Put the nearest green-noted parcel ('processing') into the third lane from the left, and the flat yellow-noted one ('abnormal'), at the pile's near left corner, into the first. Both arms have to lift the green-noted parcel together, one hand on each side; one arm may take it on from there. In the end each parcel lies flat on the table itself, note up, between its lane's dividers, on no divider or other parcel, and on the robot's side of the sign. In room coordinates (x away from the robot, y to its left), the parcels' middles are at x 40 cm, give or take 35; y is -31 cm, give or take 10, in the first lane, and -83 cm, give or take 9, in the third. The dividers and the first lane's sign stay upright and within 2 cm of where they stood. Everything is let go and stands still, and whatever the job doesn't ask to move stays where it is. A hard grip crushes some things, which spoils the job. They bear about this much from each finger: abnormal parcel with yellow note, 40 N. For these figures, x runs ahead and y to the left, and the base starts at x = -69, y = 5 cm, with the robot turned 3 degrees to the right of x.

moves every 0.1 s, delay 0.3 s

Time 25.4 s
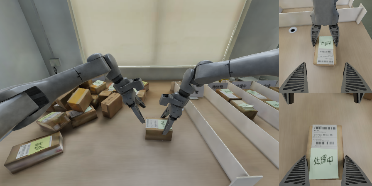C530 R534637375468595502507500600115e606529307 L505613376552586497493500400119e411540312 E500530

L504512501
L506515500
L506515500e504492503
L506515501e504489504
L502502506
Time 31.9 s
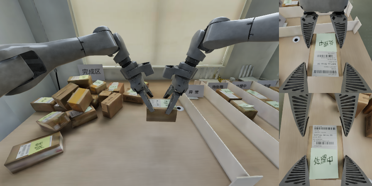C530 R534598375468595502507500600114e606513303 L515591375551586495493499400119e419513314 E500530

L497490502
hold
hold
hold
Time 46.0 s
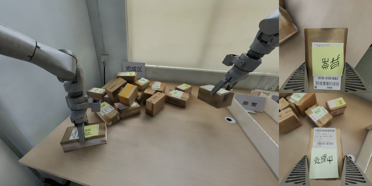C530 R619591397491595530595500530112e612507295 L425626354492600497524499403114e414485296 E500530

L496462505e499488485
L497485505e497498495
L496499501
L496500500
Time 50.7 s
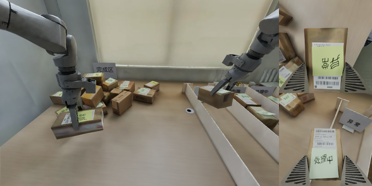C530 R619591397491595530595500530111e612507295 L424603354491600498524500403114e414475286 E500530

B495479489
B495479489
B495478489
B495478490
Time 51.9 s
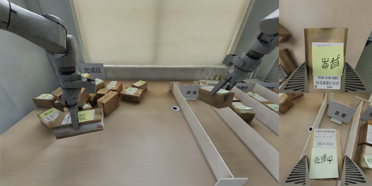C530 R619591397491595530595500530111e612507295 L424603354491600498524500403114e414475286 E500530

B495478489
B495478490
B495478490
B495478490
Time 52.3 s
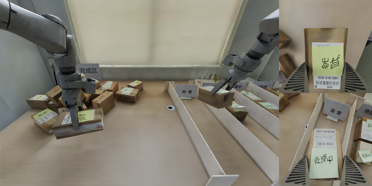C530 R619591397491595530595500530111e612507295 L424603354491600498524500403114e414475286 E500530

B495478490
B495478490
B495478490
B496478490
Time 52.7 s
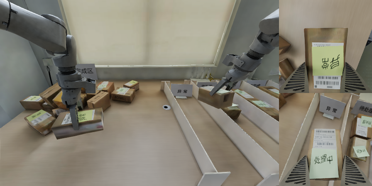C530 R619591397491595530595500530111e612507295 L424603354491600498524500403114e414475286 E500530

B498478489
B499478489
B500478489
B500478490
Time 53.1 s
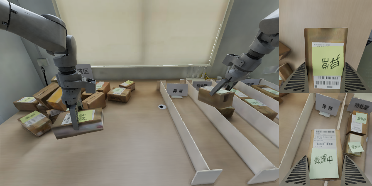C530 R619591397491595530595500530111e612507295 L424603354491600498524500403114e414475286 E500530

B501478490
B501478490
B501478490
B501478490
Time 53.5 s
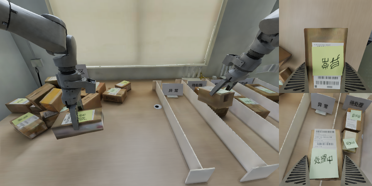C530 R619591397491595530595500530111e612507295 L424603354491600498524500403114e414475286 E500530

B501478490
B501478490
B501478490
B501478489
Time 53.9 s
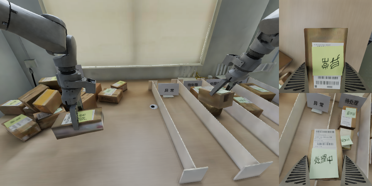C530 R619591397491595530595500530111e612507295 L424603354491600498524500403113e414475286 E500530

B501478489
B501478489
B501478490
B501477490
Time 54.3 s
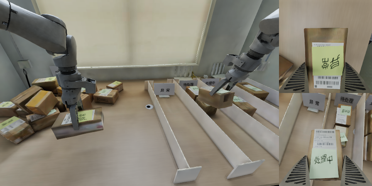C530 R619591397491595530595500530111e612507295 L424603354491600498524500403113e414475286 E500530

B501477490
B501477490
B501478490
B501478490
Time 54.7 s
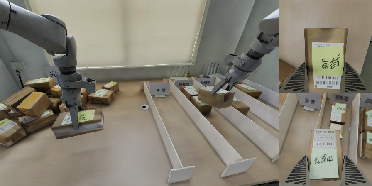C530 R619591397491595530595500530111e612507295 L424603354491600498524500403113e414475286 E500530

B501478490
B501478489
B501478489
B501478489
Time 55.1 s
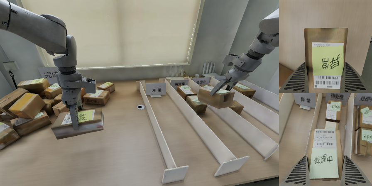C530 R619591397491595530595500530111e612507295 L424603354491600498524500403113e414475286 E500530

B501478490
B501477490
B501477490
B501477490
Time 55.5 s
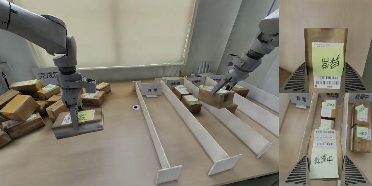C530 R619591397491595530595500530110e612507295 L424603354491600498524500403113e414475286 E500530

B501477490
B501478490
B501478490
B501478489
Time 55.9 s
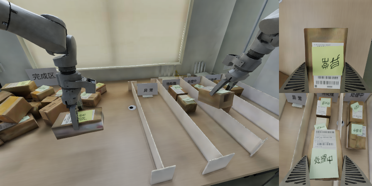C530 R619591397491595530595500530110e612507295 L424603354491600498524500403113e414475286 E500530

B501478489
B501478489
B501478490
B501478490
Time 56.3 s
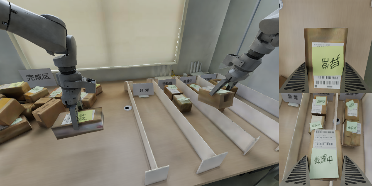C530 R619591397491595530595500530110e612507295 L424603354491600498524500403113e414475286 E500530

B501477490
B501477490
B501477490
B501477490
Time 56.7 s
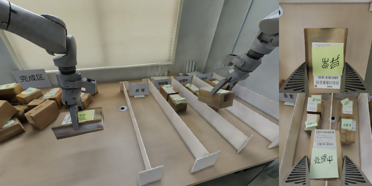C530 R619591397491595530595500530110e612507295 L424603354491600498524500403113e414475286 E500530

B501478490
B501478489
B501478489
B501478489
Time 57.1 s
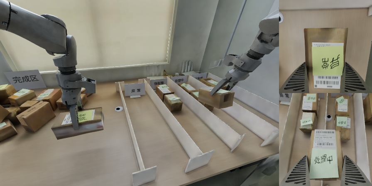C530 R619591397491595530595500530110e612507295 L424603354491600498524500403113e414475286 E500530

B501477490
B501477490
B501477490
B501478490
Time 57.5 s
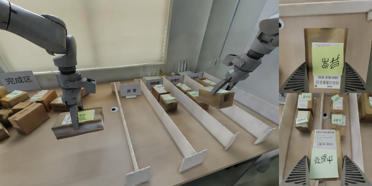C530 R619591397491595530595500530110e612507295 L424603354491600498524500403113e414475286 E500530

B502478490
B502478490
B502478490
B501477489
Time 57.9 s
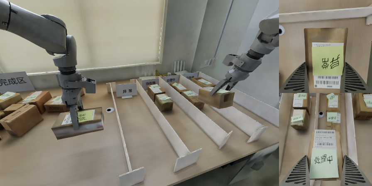C530 R619591397491595530595500530110e612507295 L424603354491600498524500403113e414475286 E500530

B501477489
B501477489
B501482493
B500488496
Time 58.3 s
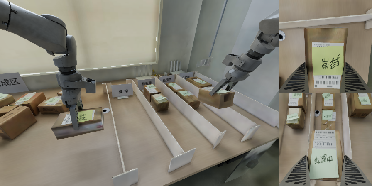C530 R619591397491595530595500530110e612507295 L424603354491600498524500403113e414475286 E500530

B500492498
hold
hold
hold
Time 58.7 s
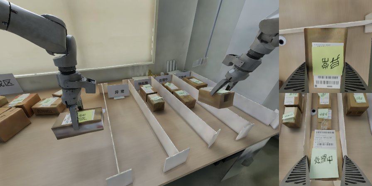C530 R619591397491595530595500530110e612507295 L424603354491600498524500403113e413475286 E500530

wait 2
L501499503e501500501
L504498509501503499500e503500503
L507498518503507499500e506500505
L511497527504511500500e509500507
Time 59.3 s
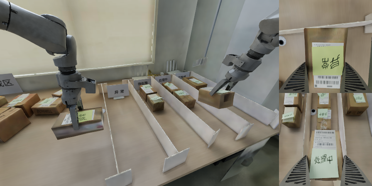C530 R619591397491595530595500530110e612507295 L424603354491600498524500403113e414475286 E500530

L516495534505514500500e512501510
L521495537506517500500e514501511
L526494539506519500500e516501512
L532493541506522500500e519502514
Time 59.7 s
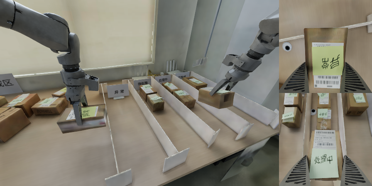C530 R619591397491595530595500530110e612507295 L428601364492600504511505401113e417475289 E500530

L537493540505525500500e521503515
L541494536505527501500e522504515
L544495530504528501500e523504515
L546497523503529502500e524506515
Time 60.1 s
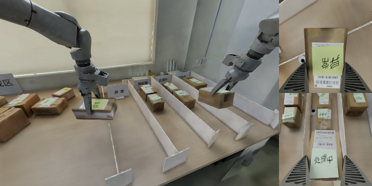C530 R619591397491595530595500530110e612507295 L440597380495599515482514403113e424476293 E500530

L548499518502530503500e525507515
L548502510500531503500e525508515
L545504503499531503500e525509514
L541506497498529504500e524509512
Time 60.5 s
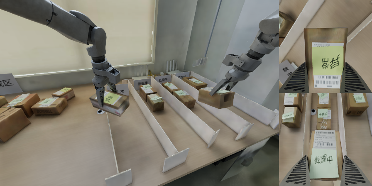C530 R619591397491595530595500530110e612507295 L456595389499598520449517416113e431477298 E500530

L539507492498528504500e524510511
L533509488497527505500e523510510
L528509485496525505500e522510509
L523509484496523505500e520510508
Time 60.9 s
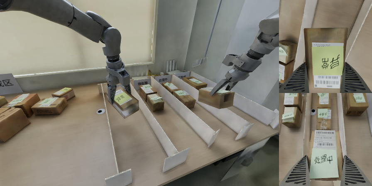C530 R619591397491595530595500530110e612507295 L475596390503598519416512447113e442481303 E500530

L518509484496520505500e517509507
L514508485496517504500e515508505
L509507487497514503500e512507504
L506505490498510502500e508505503
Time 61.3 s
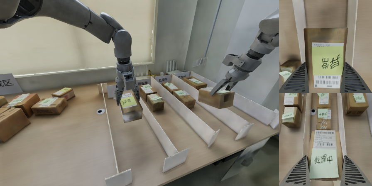C530 R619591397491595530595500530110e612507295 L485599384501599513403504476113e449484306 E500530

L504503494498506502500e505504502
L503502497e503503502
L501502499
hold
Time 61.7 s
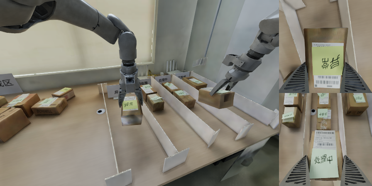C530 R619591397491595530595500530110e612507295 L487601380499600510401500490113e453486307 E500530

hold
hold
hold
hold
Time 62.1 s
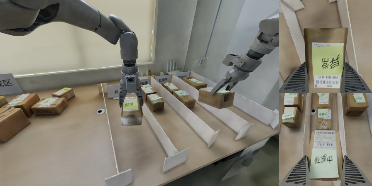C530 R619591397491595530595500530109e612507295 L487601380499600509400500491113e453487308 E500530

L500500500500500500504
R499500501504500501490 L499506497501499500500
R497500502508500503490 L499511495502499500500
R494497503510499505490 L498512496503499500500
R495497503508499504490 L498509497503499499500
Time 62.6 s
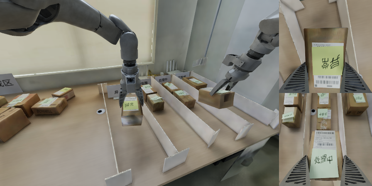C530 R619592397491595532595499530109e614508293 L488602379499600509400500491112e453486307 E500530

R495501503507500503490 L498510499
R495505503507500503490 L498512502
R495507502507500503490 L499515502
R496508502507500503490 L499516501
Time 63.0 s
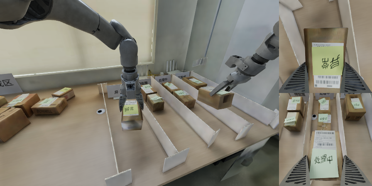C530 R618592398488591541595499530109e621510285 L487606377499599512400500491112e452484306 E500530

R496507501506500503490 L499514500
R498509501503500502490 L499512501
R500513501 L500511501
R501517500 L500511501
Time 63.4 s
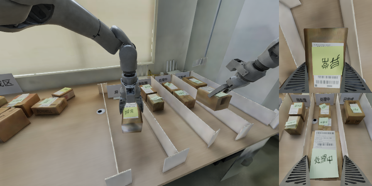C530 R617595398484585549595500530109e626515278 L487612378500599512400501490112e452486307 E500530

R500518499 L499511501
R500518499 L499512501
R499518499501500500490 L499512501
R499517499 L499511501
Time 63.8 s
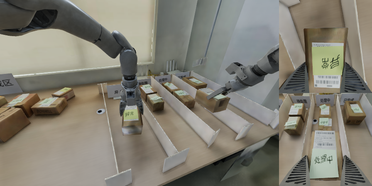C530 R617600399484585550595500530109e627518276 L487616378500599512400501490112e452487308 E500530

R499517499e500501499 L499511501
R500517500e500499501 L500511501
R499512503 L500511501
R499513502 L499511501
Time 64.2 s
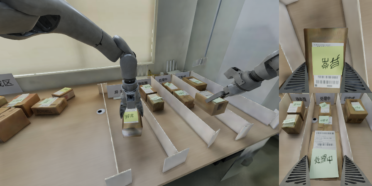C530 R617606398484585551595500530109e628520275 L487619378500599512400501490112e452489309 E500530

R500518499 L499512501
R500518499 L499512501
R499517499 L499511501
R499517499 L499510501
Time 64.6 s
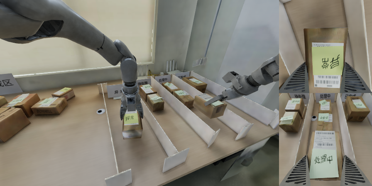C530 R617611399484584551595499531109e628521276 L487624378500599512400501490112e453491310 E500530

R499517499 L500511501
R500518499 L500511501
R500518499 L499511501
R500517499 L499511501
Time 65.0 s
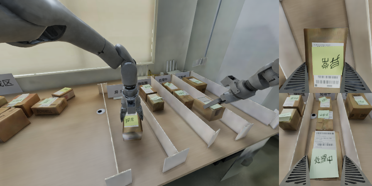C530 R617617399484584551595499531109e628523276 L487627378500599512400501490112e453493311 E500530

R500517499 L499512501
R500516500 L499511501
R500516500 L499513501
R500515500 L500515502
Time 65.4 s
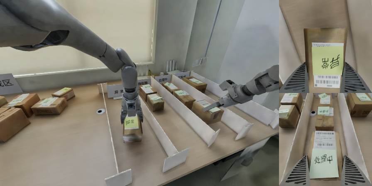C530 R616624399484584551595499531109e628525277 L487631378500599512400501490112e454495313 E500530

R499511501 L499512502
R499509501 L499509502
R499508502 L499508502
R499507502 L499508502
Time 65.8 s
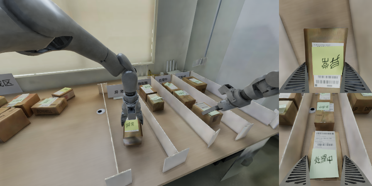C530 R617630398484585551595500531109e627527277 L487636377500599512400501490112e454497314 E500530

R499505502 L499507502
R499502502500500501514 L499504503500499500514
R499500502500500501513 L499501503501499500509
R498499502500500500512 L500501501500499500507
